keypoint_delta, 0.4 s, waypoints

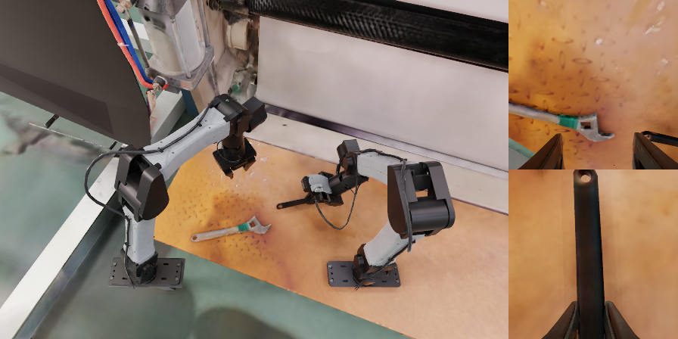R 175 890 360, -64 76 -12, -19 0 98, 17. L -51 774 401, 3 99 -11, 87 3 50, 46. Camera 926, 0 89 46, 100 0 0

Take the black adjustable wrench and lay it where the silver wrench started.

R500505500497500515504500481 L500500500504500502496500498
